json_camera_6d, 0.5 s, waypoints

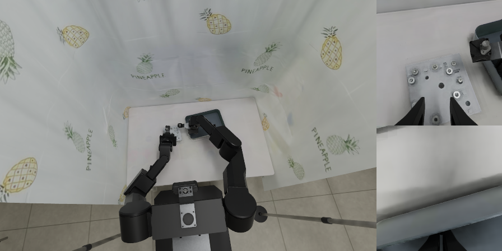R 30 33 1376, -5 32 94, 3 -94 33, 3. L -120 58 1238, 5 -42 91, 100 6 -3, 25. Camera 1292, -2 -40 -92
{"right": {"position": [0.030, 0.033, 1.376], "rotation": [-0.998, -0.049, -0.040, 0.033, -0.945, 0.326], "gripper": 0.003}, "left": {"position": [-0.120, 0.058, 1.238], "rotation": [0.040, -0.906, -0.421, 0.998, 0.058, -0.030], "gripper": 0.025}}

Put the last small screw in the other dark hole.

{"right": {"position": [0.038, 0.037, 1.314], "rotation": [-0.998, -0.047, -0.050, 0.027, -0.939, 0.342], "gripper": 0.000}, "left": {"position": [-0.119, 0.058, 1.238], "rotation": [0.040, -0.906, -0.421, 0.998, 0.058, -0.030], "gripper": 0.026}}
